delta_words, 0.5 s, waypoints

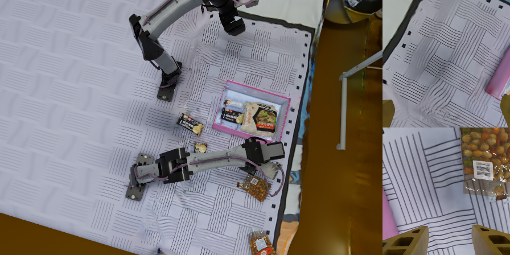R 243 982 49, 23 96 -13, -49 0 -87, 39. L 156 776 554, 50 86 13, 26 0 -96, 94. Camera 1097, 0 98 20, 100 0 0

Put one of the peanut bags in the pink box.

R right 8 down 11 near 74 tipnear 2 cw 4 tipright 3 open 1 L right 0
